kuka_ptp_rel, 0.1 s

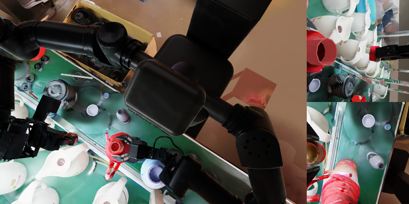R joints 92 -114 -91 -105 -15 -65 94, 327 -249 415, -17 12 -98, -22 96 16, 43. L joints -46 48 -86 -142 58 25 29, 263 -94 337, 39 -84 -36, -91 -42 0, 60. Camera 192 37 1076, -22 -15 -96, -56 83 0

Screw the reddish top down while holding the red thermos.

R: PTP_REL {A1 -0.52, A2 -0.91, A3 0.33, A4 -0.22, A5 0.15, A6 0.65, A7 -0.82}
R: GRIP(0.0)
L: GRIP(18.7)
